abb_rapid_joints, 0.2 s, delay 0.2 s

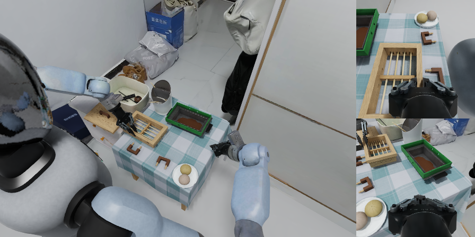R joints -30 34 -8 83 25 -21 -55, 525 -232 97, 29 63 -72, 91 -42 0, 1. L joints -22 -32 84 -95 -42 10 42, 413 142 60, -1 -56 -83, -100 1 1, 16. Camera -26 -387 1001, 53 33 -78, 52 -86 0
T_ROB_R: MoveAbsJ [-29.9,33.8,-7.6,83.3,24.7,-21.2,-55.2], vmax, fine, tool0;
T_ROB_R: g_MoveTo 0.8;
T_ROB_L: MoveAbsJ [-22.4,-31.8,84.2,-94.7,-41.9,9.7,41.6], vmax, fine, tool0;
T_ROB_L: g_MoveTo 15.5;

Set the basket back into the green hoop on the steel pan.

T_ROB_R: g_MoveTo 2.0;
T_ROB_L: MoveAbsJ [-23.9,-35.0,79.7,-99.6,-44.5,17.8,40.0], vmax, fine, tool0;
T_ROB_L: g_MoveTo 0.0;
